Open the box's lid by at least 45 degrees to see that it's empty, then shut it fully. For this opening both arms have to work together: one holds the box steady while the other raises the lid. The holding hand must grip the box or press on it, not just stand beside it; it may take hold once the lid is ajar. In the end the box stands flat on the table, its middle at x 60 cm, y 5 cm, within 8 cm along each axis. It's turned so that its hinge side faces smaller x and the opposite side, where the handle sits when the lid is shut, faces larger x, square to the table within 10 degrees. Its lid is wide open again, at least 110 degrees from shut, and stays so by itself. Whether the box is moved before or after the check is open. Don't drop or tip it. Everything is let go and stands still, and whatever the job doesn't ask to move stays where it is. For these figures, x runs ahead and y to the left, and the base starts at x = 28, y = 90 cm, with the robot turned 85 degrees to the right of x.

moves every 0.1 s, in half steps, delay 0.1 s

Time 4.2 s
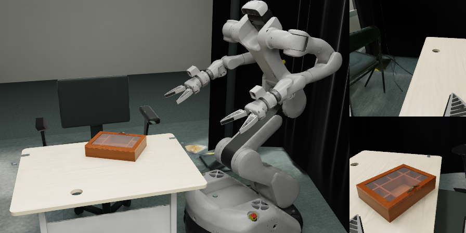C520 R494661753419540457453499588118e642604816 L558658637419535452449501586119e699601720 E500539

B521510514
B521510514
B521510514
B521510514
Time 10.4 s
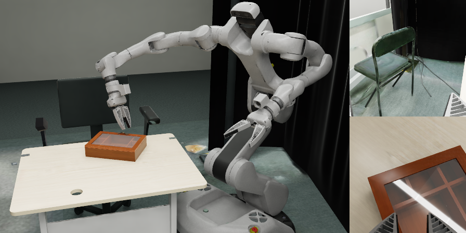C520 R438688716531588464442487420033e481598785 L560658602429535439435501576119e683601709 E500539

R428452539520448520500e434408398
R427444531516462518500e449420421
R430444522513470519494e463438435
R443454499506478515494e476462451
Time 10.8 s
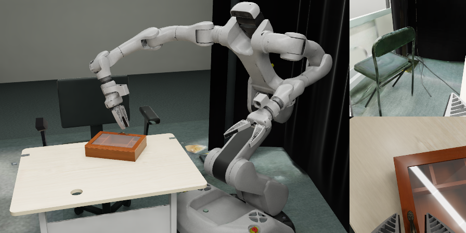C520 R434687723533592481462495408028e474590773 L560658602429535439435501576119e683601709 E500539

R474480494502484507500
R487496500505486504500
R493502505506486502500
R494500500504490501500
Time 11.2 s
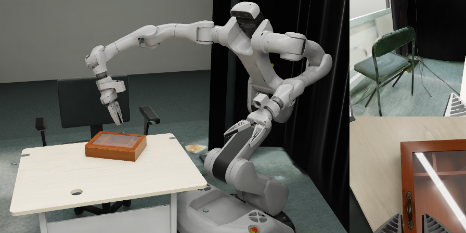C520 R429684724531594488473497404023e471586765 L560658602429535439435501576119e683601709 E500539

R494496498
R494496495
R497496497
hold
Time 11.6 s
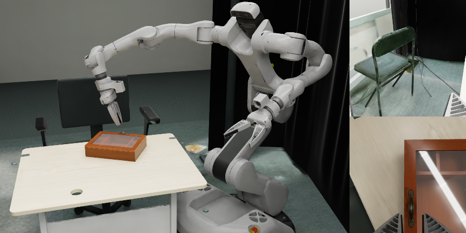C520 R428684724531595490476498403023e470586762 L560658602429535439435501576119e683601709 E500539

hold
hold
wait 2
R507520498
R513538497
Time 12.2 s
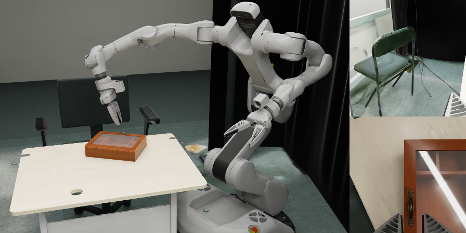C520 R428684724530595490476498403023e470586762 L560658602429535439435501576119e683601709 E500539

R513536500e501492511
R512530502e501490508
R505518488
R505520491
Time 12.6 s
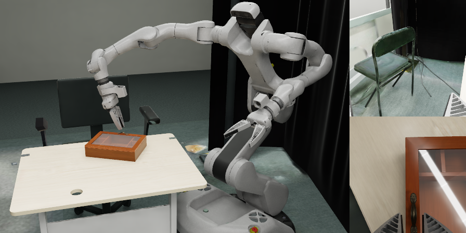C520 R430690724531595490476498403023e470586763 L560658602429535439435501576119e683601709 E500539

R504520498
R504518501e500494506
R503516503e500492506
R498506493
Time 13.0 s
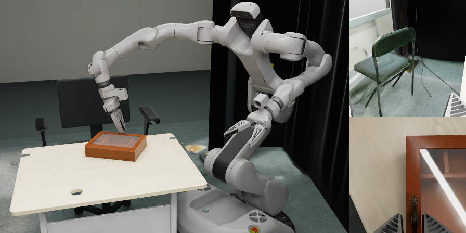C520 R432694724531595491476498403023e470586762 L560658602429535439435501576119e683601709 E500539

R500506494e500494506
R503510497e500494506
R502510494
R501506493e500496506
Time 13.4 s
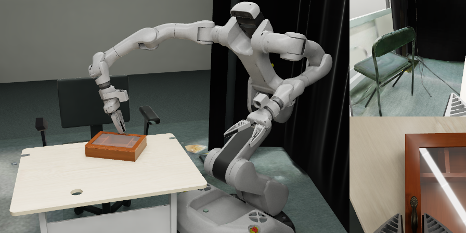C520 R432696724531595491476498403023e470586762 L560658602429535439435501576119e683601709 E500539

R503504497e501496508
Re501494508
hold
R496500499
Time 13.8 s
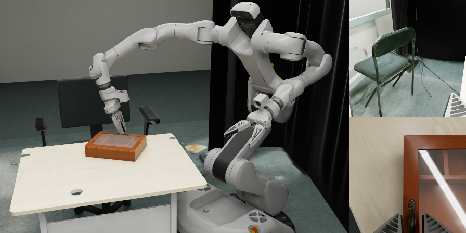C520 R433696723531595490476498403023e470586762 L560658602429535439435501576119e683601709 E500539

R497500497
Re501496508
hold
hold
R500500500499500502477e500492506
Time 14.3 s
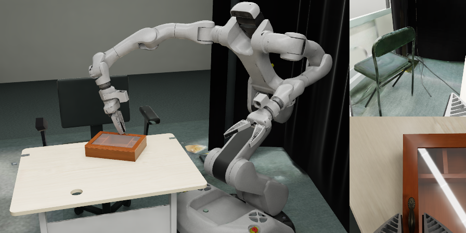C520 R432696723530595490476498403023e470586762 L560658602429535439435501576119e683601709 E500539

R500500500499500502477e500492506
R497498500500500500494
R497500500502500501494
R501502498500500500494
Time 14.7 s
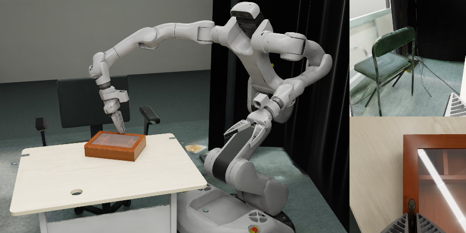C520 R432696723530595490476498403006e470585762 L560658602429535439435501576119e683601709 E500539

R498488499506500500494
R496478499513500497494
R499482483510510498494
R501492467506520500494
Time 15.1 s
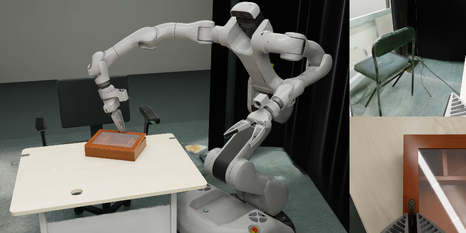C520 R432694723531595495475503403006e469584760 L560658602429535439435501576119e683601709 E500539

R506490455504530498494
R504486446506538500494
R505490444504540498494e496456502 Le507498488
R505492441501540498494 Le507498488
